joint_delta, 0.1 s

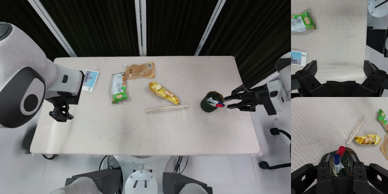R joints -20 14 -16 -126 37 106 113, 422 -402 153, -2 67 -75, 59 61 53, 34. L joints -1 -40 -1 -153 -1 112 44, 326 237 310, -2 1 -100, -100 1 2, 85. Camera 155 -25 831, 38 2 -93, 5 -100 0

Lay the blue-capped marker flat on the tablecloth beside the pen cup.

R504515505493504526493501
